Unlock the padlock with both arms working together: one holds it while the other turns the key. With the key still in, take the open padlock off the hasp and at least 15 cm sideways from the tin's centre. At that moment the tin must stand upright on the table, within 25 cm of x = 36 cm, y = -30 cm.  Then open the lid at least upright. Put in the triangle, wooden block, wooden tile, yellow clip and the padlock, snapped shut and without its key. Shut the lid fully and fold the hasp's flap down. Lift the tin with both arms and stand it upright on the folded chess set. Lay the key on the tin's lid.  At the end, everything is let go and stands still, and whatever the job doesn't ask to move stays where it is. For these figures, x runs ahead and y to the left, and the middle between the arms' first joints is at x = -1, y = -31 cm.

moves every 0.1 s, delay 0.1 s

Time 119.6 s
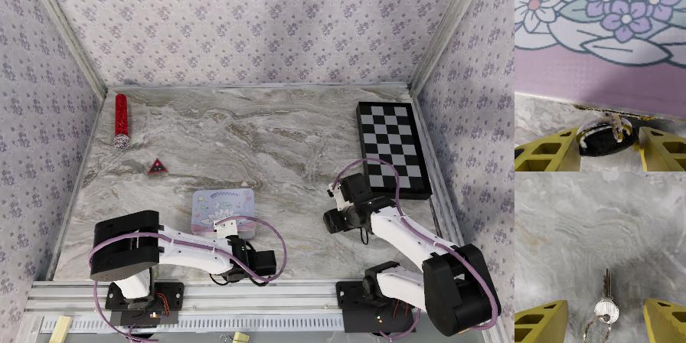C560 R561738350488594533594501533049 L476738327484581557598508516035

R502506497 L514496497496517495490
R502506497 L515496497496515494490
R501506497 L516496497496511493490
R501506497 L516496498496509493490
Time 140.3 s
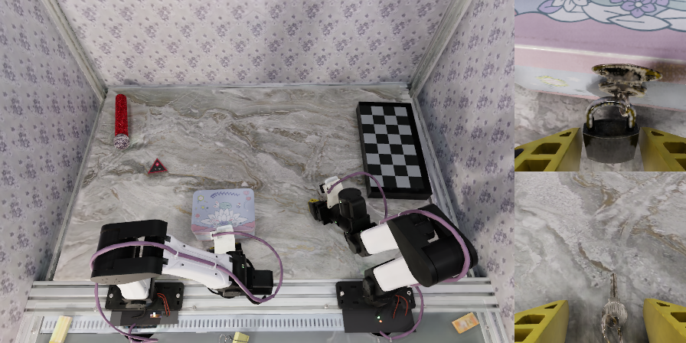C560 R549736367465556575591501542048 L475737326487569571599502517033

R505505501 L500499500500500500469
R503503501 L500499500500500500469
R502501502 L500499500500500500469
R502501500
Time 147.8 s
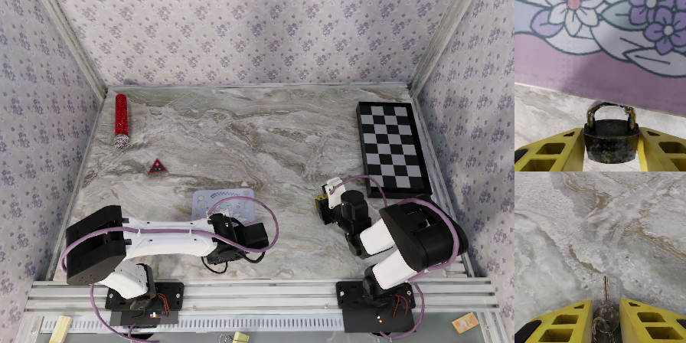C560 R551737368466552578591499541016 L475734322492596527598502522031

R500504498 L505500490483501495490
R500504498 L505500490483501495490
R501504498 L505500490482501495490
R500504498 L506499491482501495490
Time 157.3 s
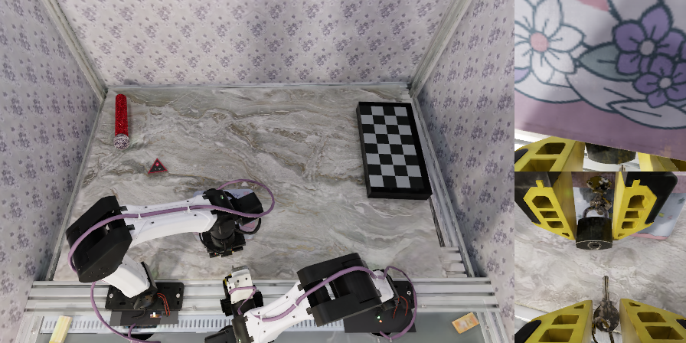C560 R486730307473542587596505527016 L477733321500600496597501524031

R494497502506499503500
R494498502505499503500
R494498502505499503500
R494498502505499503500
R494498502505499503500
R494498502505499503500
R495499502505499502500
R497500502504500501500
hold
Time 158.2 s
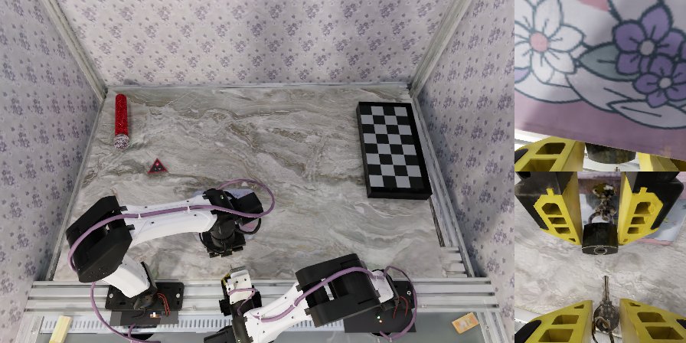C560 R485730307472538588596506528016 L477733321500600496597501524031

hold
R499498500
R499498500
hold
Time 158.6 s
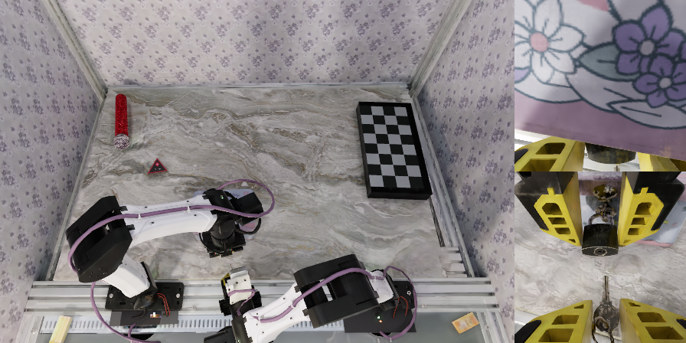C560 R485730307472537588596505529016 L477733321500600496597501524031

hold
R498498503499500501500
R497498506499501502500
R496497508499501502500
R496496508498501503500
R496496507498500503500
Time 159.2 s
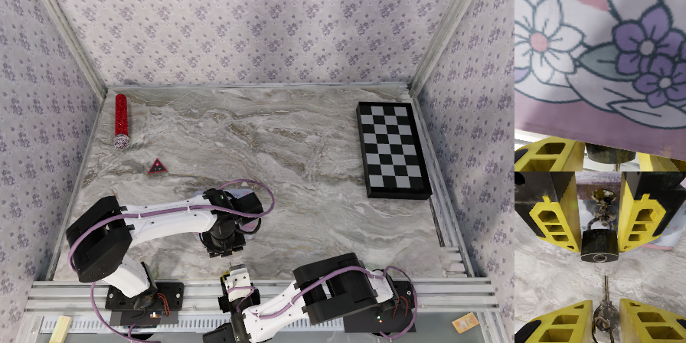C560 R485730309473537589596506527016 L477733321500600496597501524031

R496495507498500503500
R496494505498500503500
R496492502498500503500
R497492499498499503500
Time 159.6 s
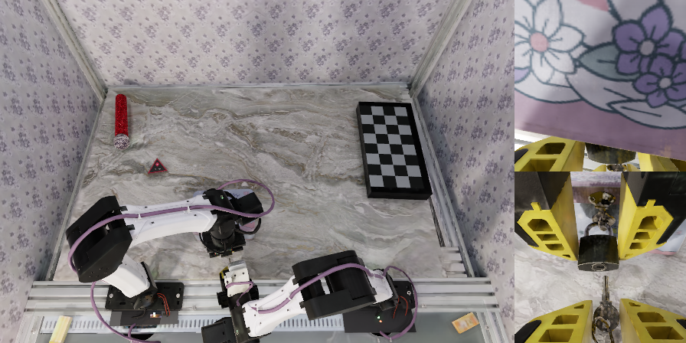C560 R484730312474537589596506526016 L477733321500600496597501524031

R498493498498499503500
R498493498498499503500
R498493499498499503500
R498493499498499503500
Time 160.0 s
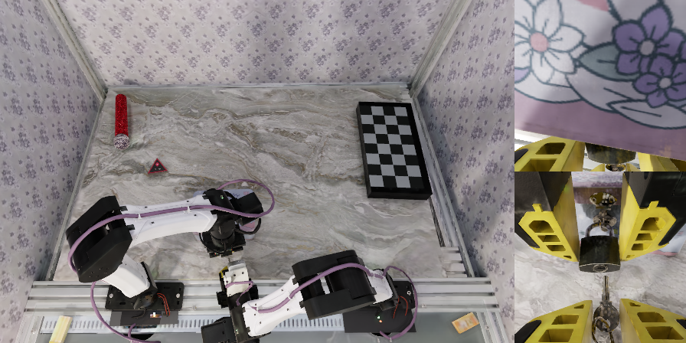C560 R484730312473537589596506526016 L477733321500600496597501524031

R499493499498499503500
R499492499498500503500
R499492499498500503500
R499492499498500503500
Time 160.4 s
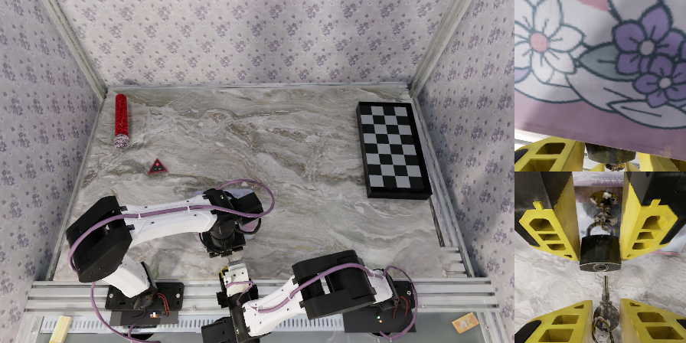C560 R484730312473537589596506527016 L477733321500600496597501524031

R499492499498500503500
R499492499498500503500
R499492499498500503500
R499492499498500503500
R499492499498500503500
R499492499498500503500
R499493499498500502500
R500496499
hold
R501502499
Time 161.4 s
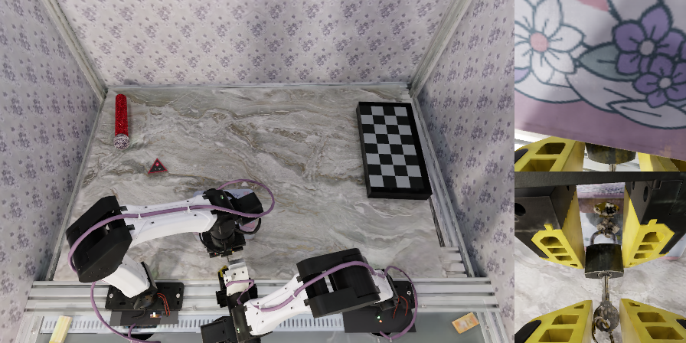C560 R483728312472537589596509526016 L477733321500600496597501524031

R501502499
R501502499
R501502499
R501502499
hold
R501502499
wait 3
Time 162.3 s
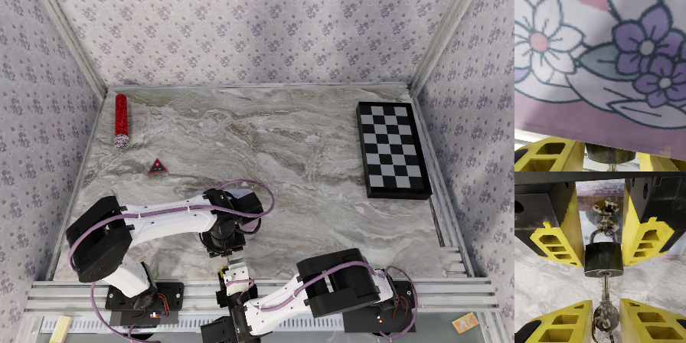C560 R483728312472537589596509526016 L477733321500600496597501524031

hold
hold
hold
hold
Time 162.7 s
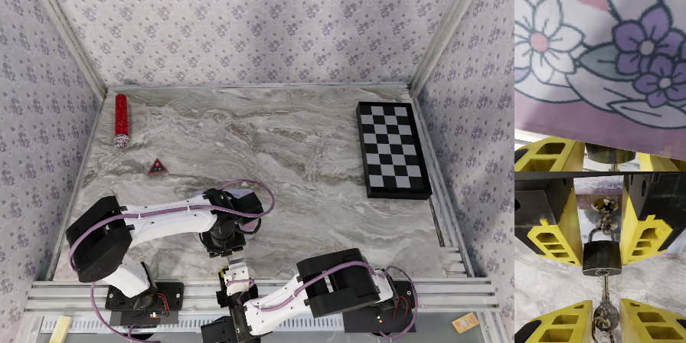C560 R483728312472538588596509526016 L477733321500600496597501524031

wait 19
R499500502
R498499504
R498499505
R497499507
R497499506
R497499504
R497499503
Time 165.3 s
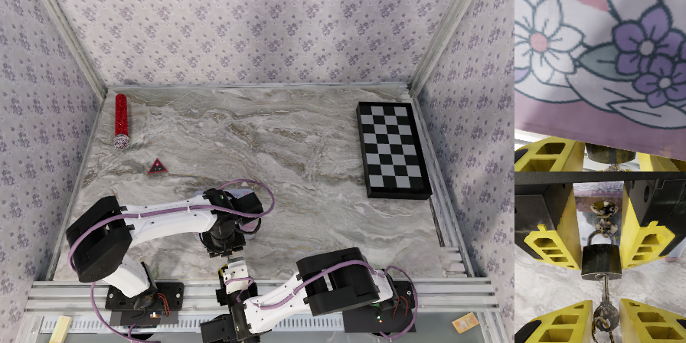C560 R483728313473538589596508526016 L477733321500600496597501524031

R497499502
R498499502
R498499502
R498499502
R498499502
R498499502
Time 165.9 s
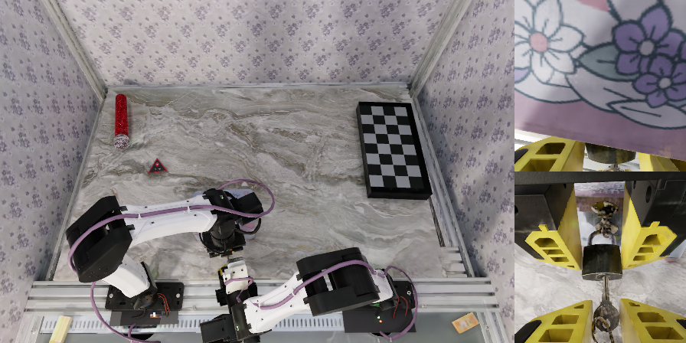C560 R483728313473538589596507526016 L477733321500600496597501524031

R498499503
R499499502
R500500502
R500500502
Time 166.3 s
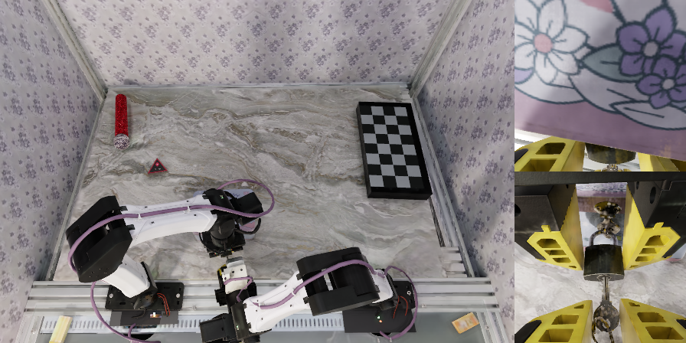C560 R483728313473538588596507527016 L477733321500600495597501524031

R501500502
R501500502
R501500502
R501500502
R501500502
R501500502
hold
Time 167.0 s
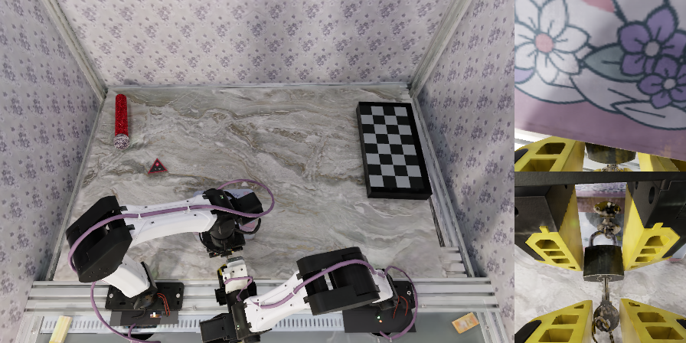C560 R483728313472538588596509526016 L477733321500600495597501524031

hold
hold
hold
R500499502
R499499505
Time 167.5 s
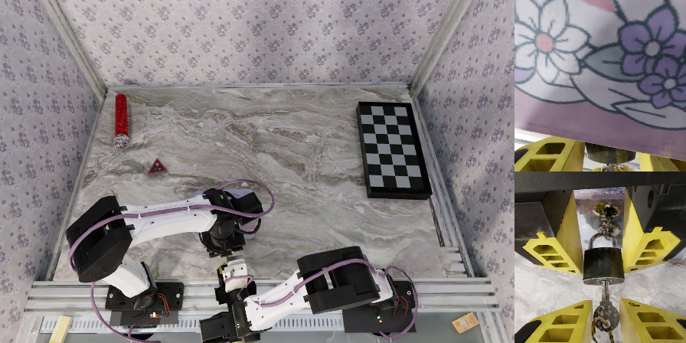C560 R482728314472538588596510526016 L477733321500600495597501524031

R499499508
R498498509
R498499506
R498499506
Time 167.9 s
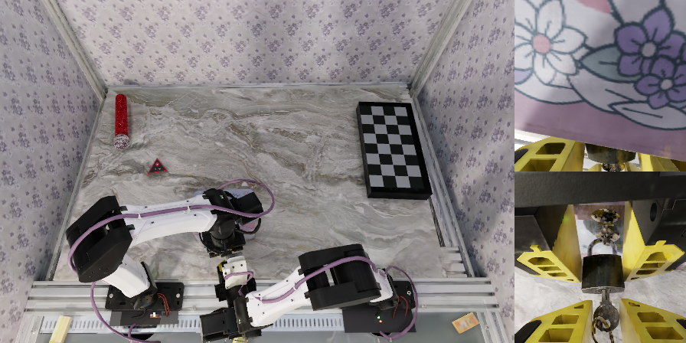C560 R482728316472538588596509526016 L477733321500600496597501524031

R498499507
R498499507
R498499505
R499499503
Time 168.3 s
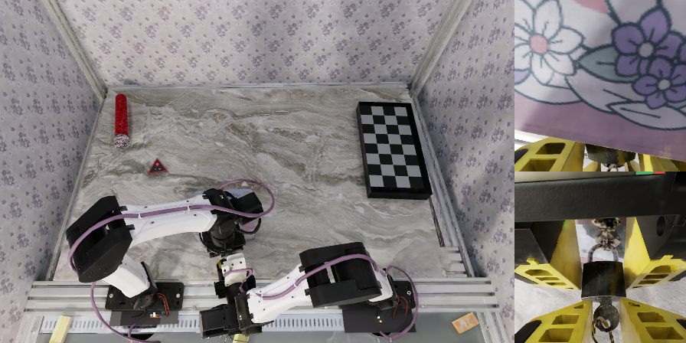C560 R482728317472538588596508526016 L477733321500600496597501524031

hold
hold
hold
hold
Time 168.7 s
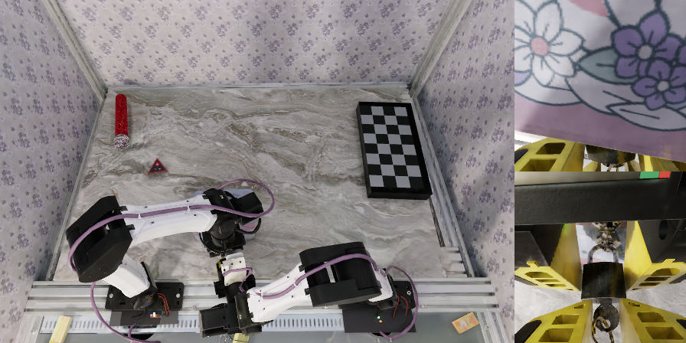C560 R482728317472538588596508527016 L477733321500600496597501524031

R500500501499499506500
R500500501497499511500
R500500501496498514500
R497500501496498516500 L498500499
R497500500496498516500 L497500498
